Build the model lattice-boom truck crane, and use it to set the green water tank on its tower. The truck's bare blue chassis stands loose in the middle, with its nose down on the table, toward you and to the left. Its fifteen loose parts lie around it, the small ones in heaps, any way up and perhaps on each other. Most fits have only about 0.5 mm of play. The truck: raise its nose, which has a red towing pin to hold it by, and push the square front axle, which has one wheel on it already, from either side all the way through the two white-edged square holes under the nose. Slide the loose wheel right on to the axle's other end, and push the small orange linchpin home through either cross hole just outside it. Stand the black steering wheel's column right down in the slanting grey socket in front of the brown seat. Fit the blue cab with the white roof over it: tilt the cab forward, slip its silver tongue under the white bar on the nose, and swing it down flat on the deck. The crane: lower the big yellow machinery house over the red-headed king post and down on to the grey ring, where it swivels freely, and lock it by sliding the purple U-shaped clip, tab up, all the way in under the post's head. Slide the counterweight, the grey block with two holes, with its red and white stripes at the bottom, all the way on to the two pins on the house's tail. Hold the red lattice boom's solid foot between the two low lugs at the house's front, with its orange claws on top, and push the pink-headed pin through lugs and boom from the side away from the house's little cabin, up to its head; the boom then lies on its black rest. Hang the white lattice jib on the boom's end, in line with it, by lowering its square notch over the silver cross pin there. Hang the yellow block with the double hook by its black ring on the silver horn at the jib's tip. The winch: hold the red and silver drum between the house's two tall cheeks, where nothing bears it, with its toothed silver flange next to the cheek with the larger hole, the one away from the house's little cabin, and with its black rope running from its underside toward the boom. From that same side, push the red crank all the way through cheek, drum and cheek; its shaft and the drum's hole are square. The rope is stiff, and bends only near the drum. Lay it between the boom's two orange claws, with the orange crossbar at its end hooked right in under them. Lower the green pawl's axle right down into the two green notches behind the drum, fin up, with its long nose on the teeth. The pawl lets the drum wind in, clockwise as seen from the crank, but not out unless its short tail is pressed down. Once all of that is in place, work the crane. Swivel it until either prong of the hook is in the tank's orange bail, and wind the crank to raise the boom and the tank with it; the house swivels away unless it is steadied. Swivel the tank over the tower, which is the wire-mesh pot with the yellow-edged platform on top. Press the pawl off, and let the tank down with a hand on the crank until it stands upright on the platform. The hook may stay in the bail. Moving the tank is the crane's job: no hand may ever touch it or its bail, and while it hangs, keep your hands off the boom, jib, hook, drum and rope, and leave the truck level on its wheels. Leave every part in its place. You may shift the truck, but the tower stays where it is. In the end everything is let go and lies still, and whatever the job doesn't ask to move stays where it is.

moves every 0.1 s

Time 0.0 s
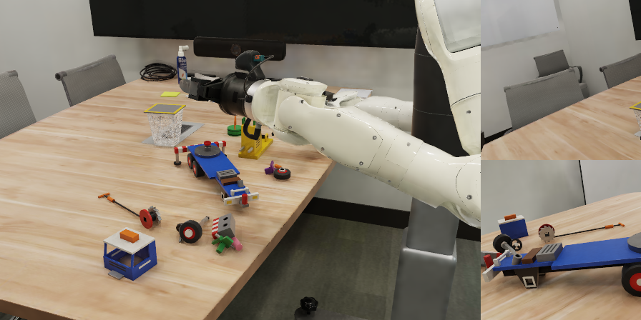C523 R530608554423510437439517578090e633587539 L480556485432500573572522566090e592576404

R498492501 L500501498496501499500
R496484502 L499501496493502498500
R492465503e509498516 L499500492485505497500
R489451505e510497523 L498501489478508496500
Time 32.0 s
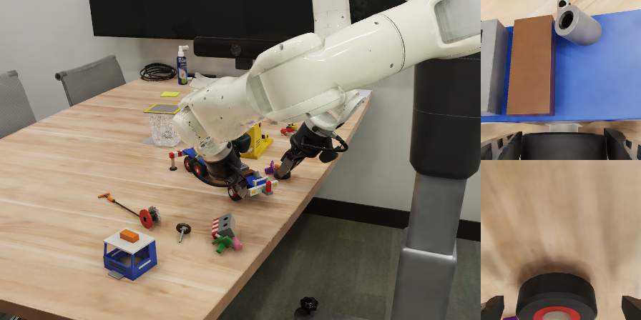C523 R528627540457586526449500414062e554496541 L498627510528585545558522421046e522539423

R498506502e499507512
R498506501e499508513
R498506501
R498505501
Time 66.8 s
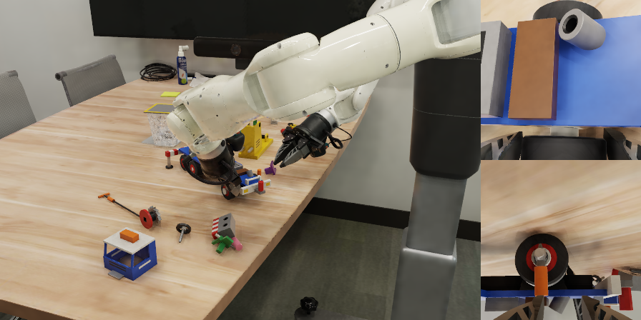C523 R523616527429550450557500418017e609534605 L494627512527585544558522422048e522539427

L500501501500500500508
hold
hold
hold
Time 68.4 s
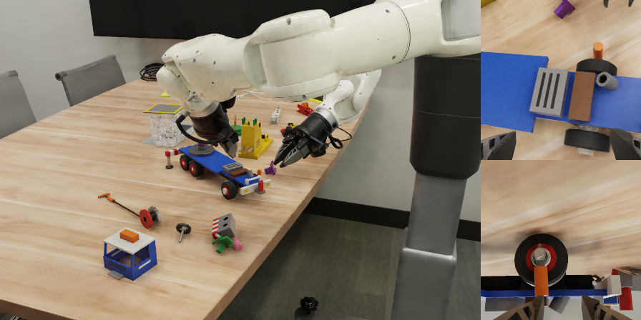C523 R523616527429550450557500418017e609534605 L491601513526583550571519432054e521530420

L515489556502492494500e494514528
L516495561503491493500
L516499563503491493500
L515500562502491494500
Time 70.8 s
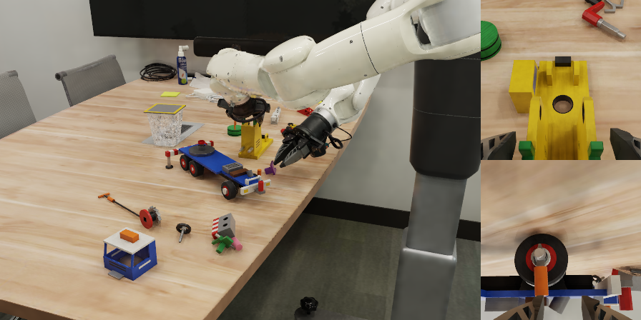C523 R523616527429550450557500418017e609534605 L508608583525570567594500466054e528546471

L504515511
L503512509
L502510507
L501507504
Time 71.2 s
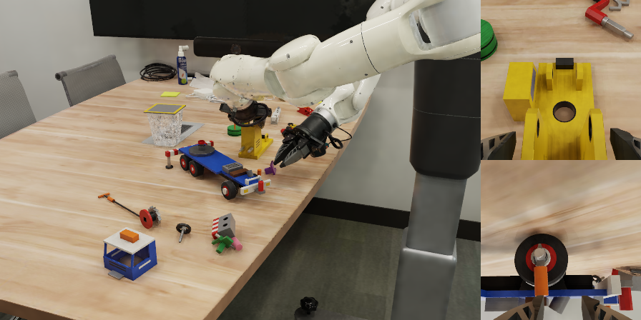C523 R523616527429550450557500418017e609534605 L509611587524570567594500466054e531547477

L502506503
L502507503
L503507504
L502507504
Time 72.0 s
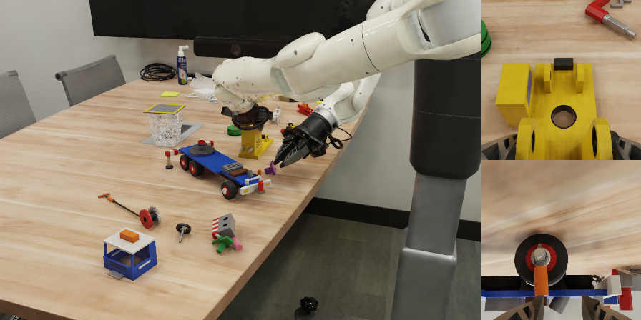C523 R523616527429550450557500418017e609534605 L510614589525570567594500465041e535546482

L500501499500500501489
L500501499499500500489
L500501500499500500488
hold
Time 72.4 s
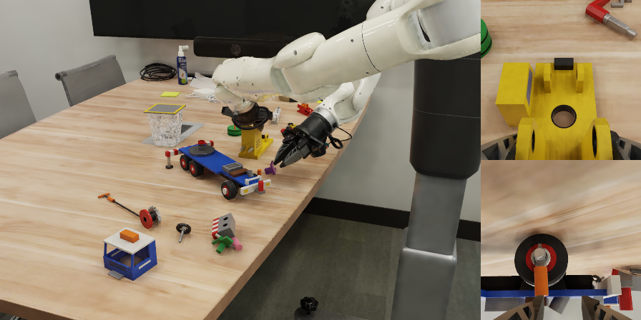C523 R523616527429550450557500418017e609534605 L510614590525570567594500466041e534546482

hold
hold
hold
R497498503504500503540 L498486497
R495497505507500505540 L496471495
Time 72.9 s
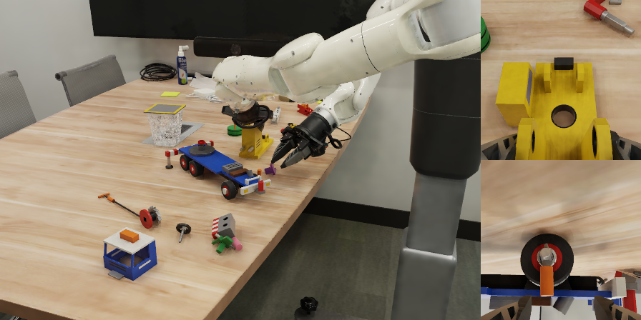C523 R522615528428550453557504418041e608534605 L510613588524572565594499466041e532546479

R489494508514499509539 L486455488502498500490
R483492512521498513520 L480446482503496500490
R480490513523498516508 L472451473502494501490
R480490514524498516500 L470456470503494500490
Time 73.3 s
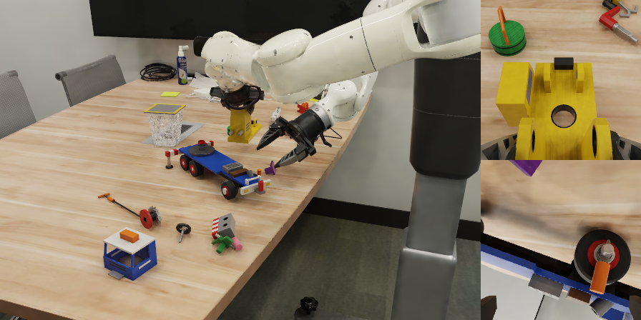C523 R516613533420548464555535424070e606533605 L502598579520572566596500472041e525543466

R480491515525498515500 L467468465503495500490
R479490516526498514500 L463476460502495500490
R479490516527499513500 L461482457502494500490
R479490515527499512500 L459483458502494500490e496499469
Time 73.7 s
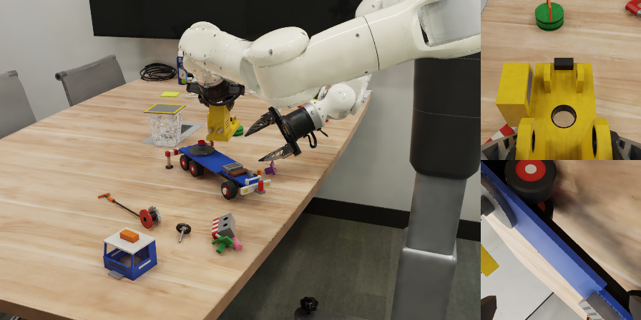C523 R506609541410540482544575451070e599533603 L485590559513572568598500481041e520540450

R480490514527500511500 L461487459502494500490e498500474
R480490515527501510500e485503493 L463490461503494499490
R482492512523500508500e485502493 L474496473502496500490
R484492511520500507500 L484499486
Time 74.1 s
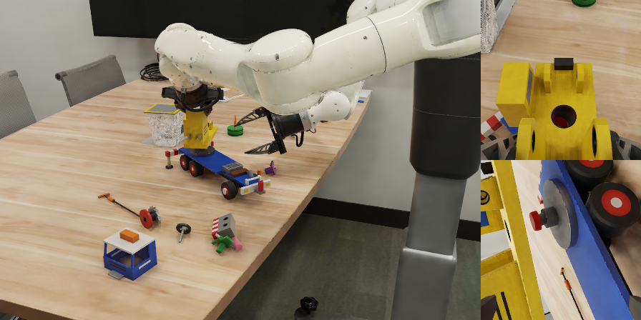C523 R499606547405532496532593482070e593534600 L473589545509572569599500487041e520540441

R488493509516500506500 L495500498
R490495507513501505500 L498502500
R493497505509501503500e486495494 L500501502
R496498501505500502500e487493495 L499498503
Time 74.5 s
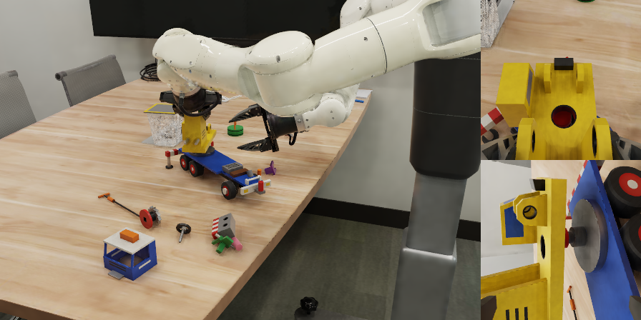C523 R495604549404526502526596498070e588533598 L472592544509572569599500488041e520540441

R498499501 L499496504
L499495504
L499495503
L500494503
L500494503
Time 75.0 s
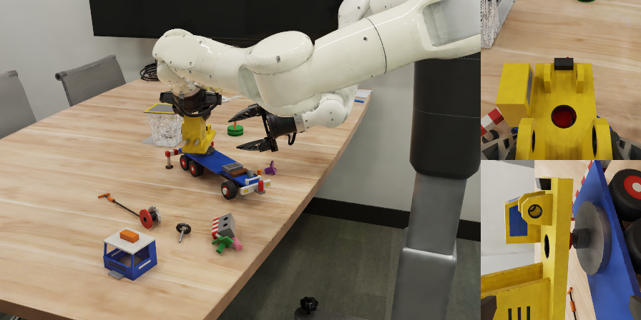C523 R495604549403526502526597500070e586532597 L472592544509572569599500487041e520540441

L500495502
L499496501
L499497501
L500498501
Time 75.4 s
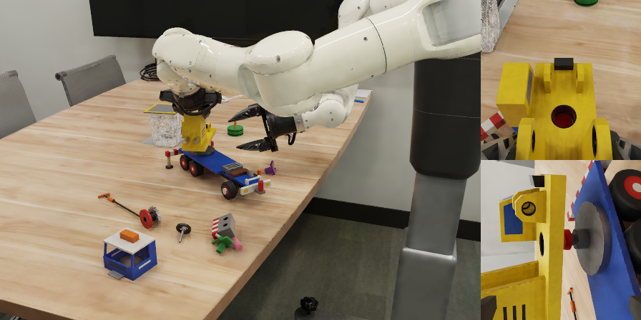C523 R495604549403526502526597500070e586532597 L472591545509571570599500487041e520540441

hold
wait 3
L499500501
L499500502501500499490
L499502502
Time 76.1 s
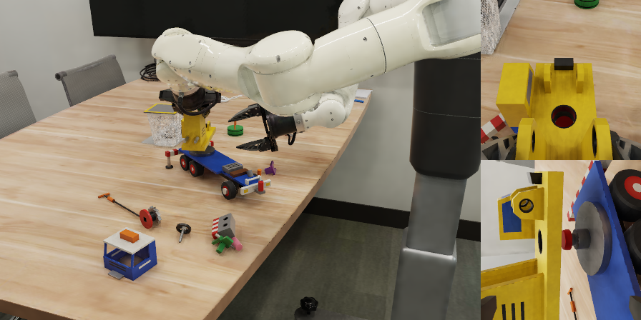C523 R495604549403526502526597500070e586532597 L472591545509570571599500487041e520540442

L500504501
L501504500
L501503499
L500502499
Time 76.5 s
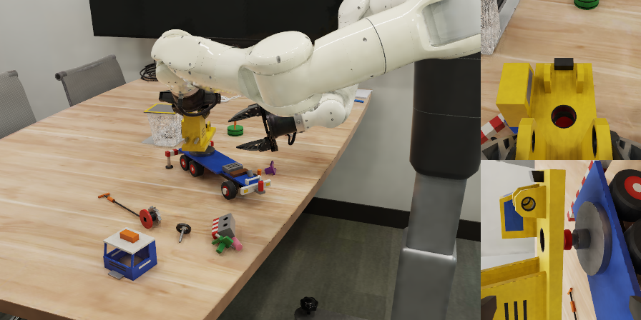C523 R495604549403526502526597500070e586532597 L472591545509570571599500487041e520541442

L500502500
L500502500
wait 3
L501503499
L501504499
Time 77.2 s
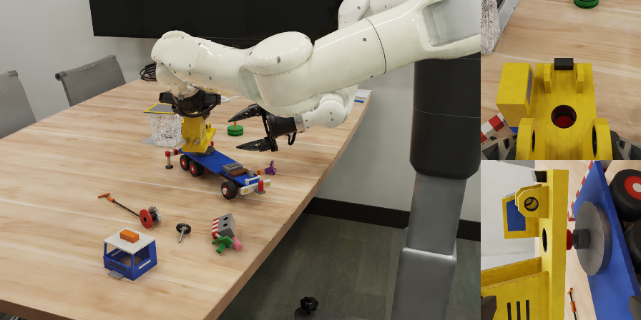C523 R495604549403526502526597500070e586532597 L472592545509570571599500487041e520541442

L500503499
hold
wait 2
L499502500
L499505500
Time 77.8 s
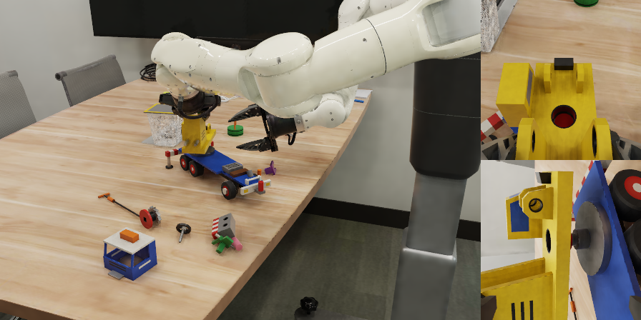C523 R495604549403526502526597500070e586532597 L472593545509570571599500487041e520541442

L500508500
L501510500
L500509500
L500508501
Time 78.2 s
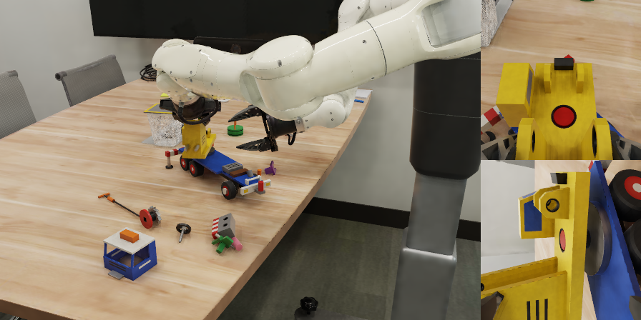C523 R495604549403526502526597500070e586532597 L472596545509570571599500487041e521542443

L500506501
L500506500
L500507500
L500507500
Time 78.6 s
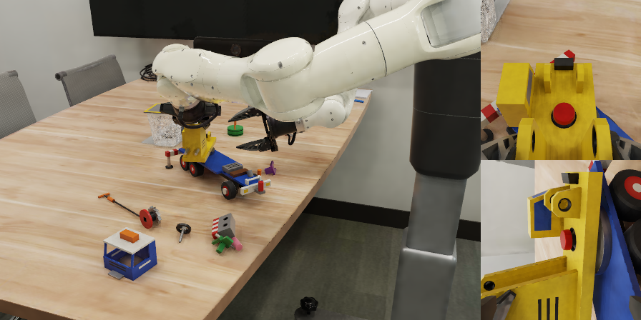C523 R495604549403526502526597500070e586532597 L472599545509570571599500487041e521543444

L500504500
hold
hold
hold
R501500501496501498460 L500501500500500501514
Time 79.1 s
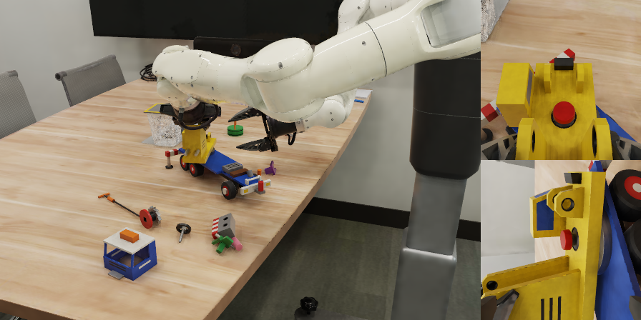C523 R495604549404526502526596499063e587532597 L472599545509570571599500487042e521543444

R502500501492502497460 L500501500500500501508
R503500502484505493464 L500501499500500500505
R505502502478508490483
R505500502475509490494 L499492490
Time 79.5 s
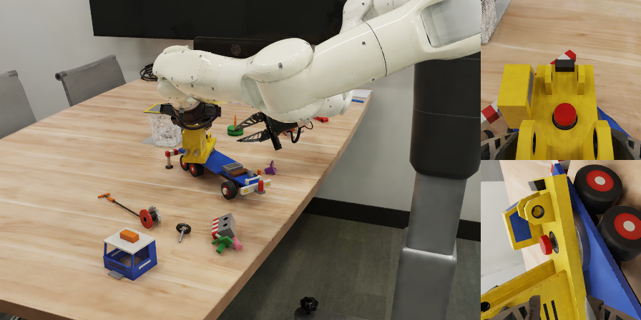C523 R496605550407536502535591477021e590531599 L472599545509570571599500487049e521544444

R506501502474509489500 L498483481
R505501503474509488500 L496477478
R505500502474510489500 L497476480
R505499503475511489500 L498485489
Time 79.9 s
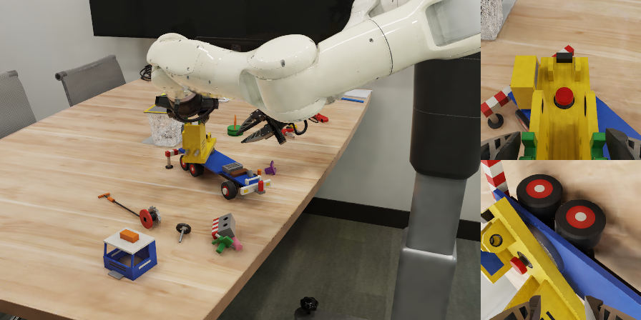C523 R499607551416554497544564437021e598530603 L471591537509570571599500487049e521541435

R506500502476511488500 L499494497
R505499502477513488500 L502499501
R505500501477514488500 L501499501
R505500501478515488500
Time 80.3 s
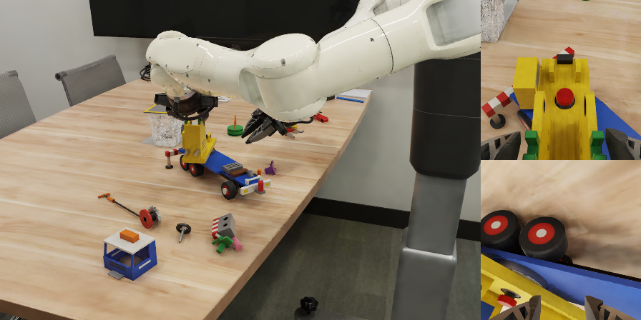C523 R502608551426566492539534414021e602529605 L471590536509570571599500487049e521540435

R505501504479516487500
R505501503480516486500
R504500504481517486500
R504500504482518486500
